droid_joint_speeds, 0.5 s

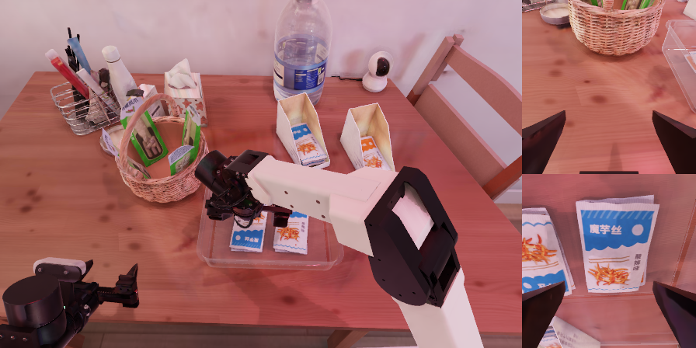R joints 49 124 100 -53 17 56, 340 10 58, 32 -7 -94, 16 99 -1, 86. L joints -8 15 11 -27 1 -2, 216 271 91, 81 -14 -57, -13 -99 6, 88. Camera -20 0 696, 59 -2 -80, -3 -100 0

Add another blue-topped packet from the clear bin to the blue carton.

[0.01, 0.07, -0.15, 0.21, 0.00, 0.01, 0.02, 0.00, 0.00, 0.00, 0.00, 0.00, 0.00, 0.00]
